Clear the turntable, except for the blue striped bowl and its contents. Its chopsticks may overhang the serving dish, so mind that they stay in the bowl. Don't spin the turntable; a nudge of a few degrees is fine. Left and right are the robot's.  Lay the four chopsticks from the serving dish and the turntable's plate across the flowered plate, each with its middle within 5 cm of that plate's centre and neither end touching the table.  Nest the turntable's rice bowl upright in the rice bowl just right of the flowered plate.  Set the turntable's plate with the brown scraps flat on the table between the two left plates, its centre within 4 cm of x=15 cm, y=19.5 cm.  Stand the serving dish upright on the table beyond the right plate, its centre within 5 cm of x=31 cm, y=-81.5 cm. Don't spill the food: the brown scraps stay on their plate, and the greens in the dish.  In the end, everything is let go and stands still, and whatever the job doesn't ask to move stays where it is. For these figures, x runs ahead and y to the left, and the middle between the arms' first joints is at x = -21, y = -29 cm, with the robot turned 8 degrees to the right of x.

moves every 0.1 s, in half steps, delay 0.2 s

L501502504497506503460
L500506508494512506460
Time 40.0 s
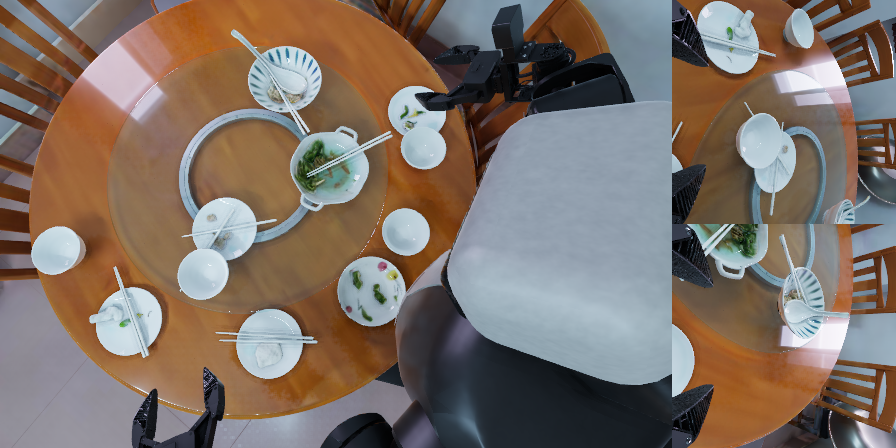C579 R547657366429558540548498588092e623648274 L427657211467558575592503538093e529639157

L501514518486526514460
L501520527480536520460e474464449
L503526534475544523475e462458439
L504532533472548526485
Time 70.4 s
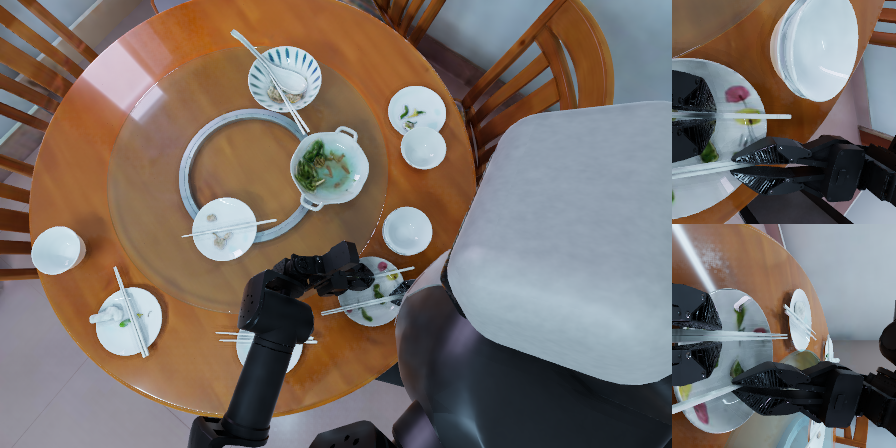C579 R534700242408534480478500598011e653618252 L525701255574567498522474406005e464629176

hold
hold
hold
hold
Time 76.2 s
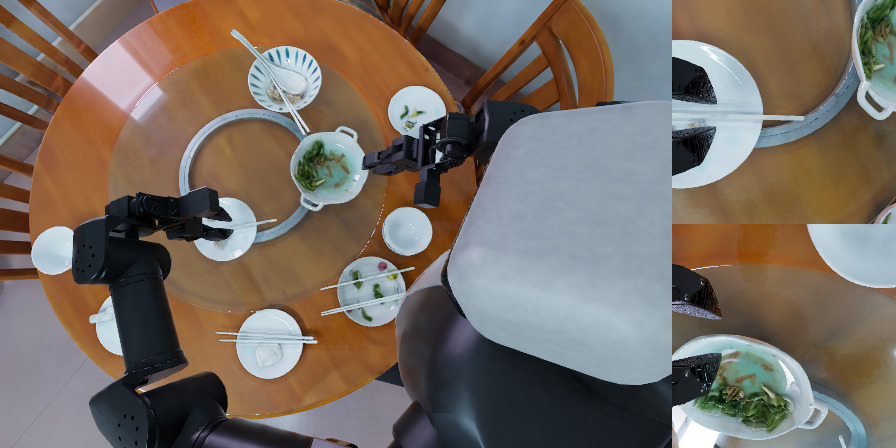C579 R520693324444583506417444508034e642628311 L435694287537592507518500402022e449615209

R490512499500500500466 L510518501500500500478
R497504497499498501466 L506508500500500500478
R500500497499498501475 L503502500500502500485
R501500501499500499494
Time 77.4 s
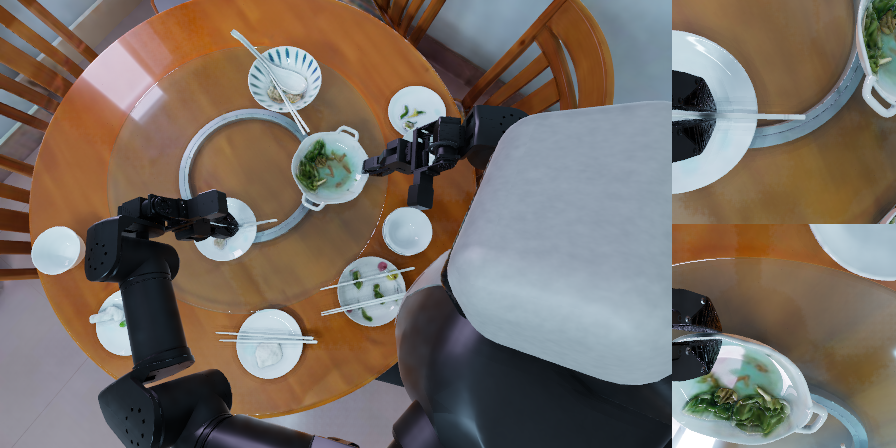C579 R519696324444583506418444508005e640630311 L438697287538592506518500402005e450616209

R494466497500500508496 L523476489
R494476497500500506496 L513490493e493488482
R493484499 L506496497e493488493
R493488499
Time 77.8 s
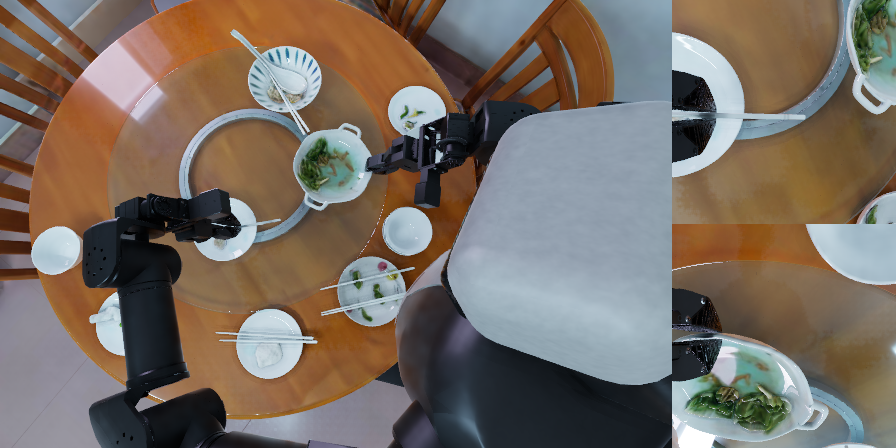C579 R520692324443582506419442508005e643628311 L441691286538592507518500402005e449615203

R493488499
R493488499
R493488499
R492488500
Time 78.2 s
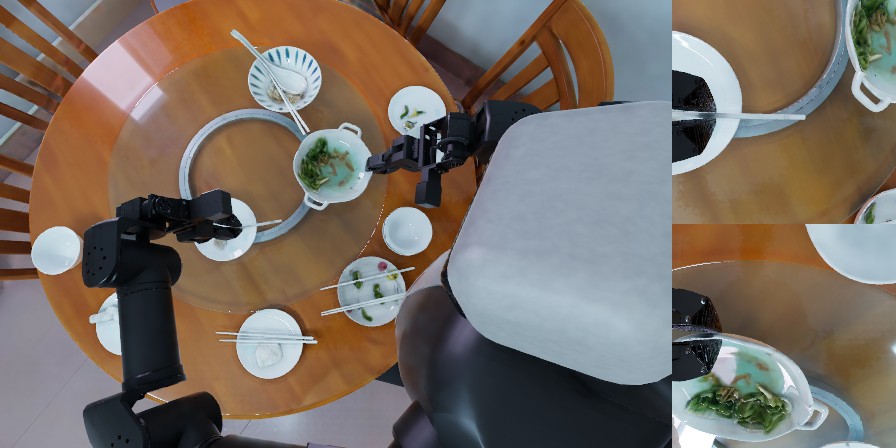C579 R520691324443582506419442508005e643627311 L442691286538592507518500402005e448614203

R494492500
R496496501
R496496501
R496496499
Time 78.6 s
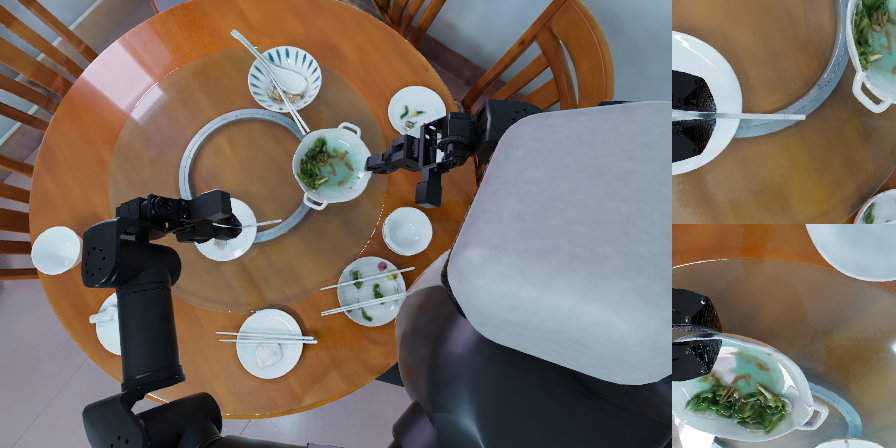C579 R520691324442581506419442508005e643627311 L442690286538592507518500402005e448613202

R497496500
R503496508 L507500496
R509496514500502503496 L516500493497500500496
R526498537501506501496 L537504483494500500496
R540500551500508500496 L555504476493500499496
R557500579503510500496 L579506463492500497496
R565502593503512500496 L593504457489500497496
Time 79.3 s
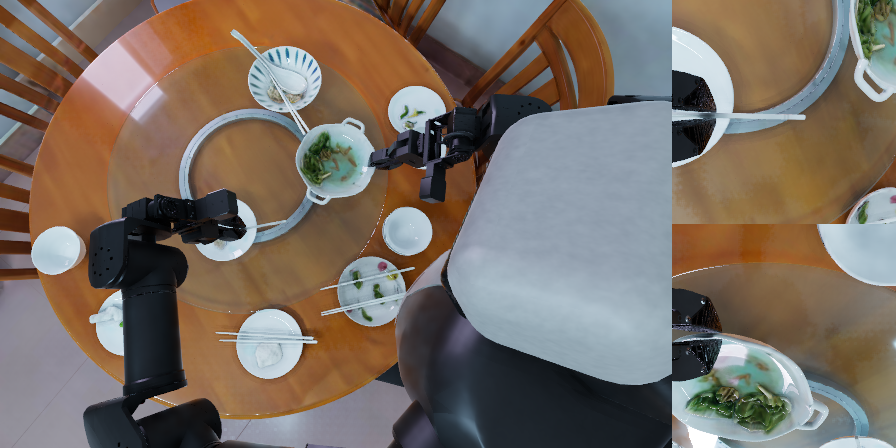C579 R523690328441581506420441510005e646623312 L446690284537593505519498402005e448614200

R565502610501514499496 L607504452489502497496
R557498616501514499496 L612504450489502497496
R548494624503516500496 L613504449489502497496
R544494626503516500496 L613502452489502497496
